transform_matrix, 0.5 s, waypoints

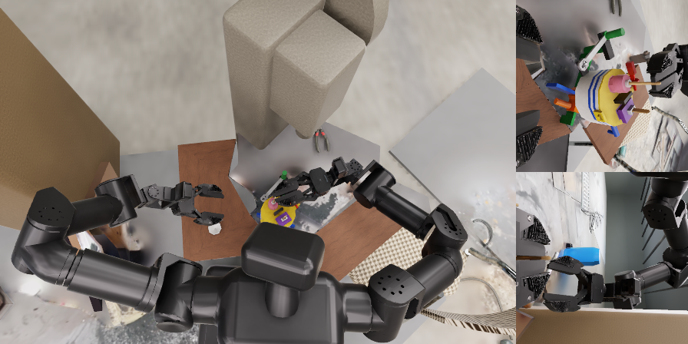R 304 1 243, -41 91 2, 91 41 1, 4. L 279 180 182, 7 -81 -58, -100 -9 1, 55. Camera 20 58 1302, 32 1 -95, 6 -100 1
right matrix: 0.000 0.913 -0.408 0.304 -0.025 0.408 0.912 0.001 1.000 0.010 0.023 0.243; gripper: 0.004
left matrix: 0.060 -0.996 0.073 0.279 -0.574 -0.094 -0.814 0.180 0.817 0.007 -0.577 0.182; gripper: 0.055

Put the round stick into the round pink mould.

right matrix: 0.006 0.912 -0.411 0.303 -0.026 0.411 0.911 0.001 1.000 0.005 0.026 0.230; gripper: 0.000
left matrix: 0.060 -0.996 0.073 0.279 -0.575 -0.094 -0.813 0.180 0.816 0.007 -0.578 0.182
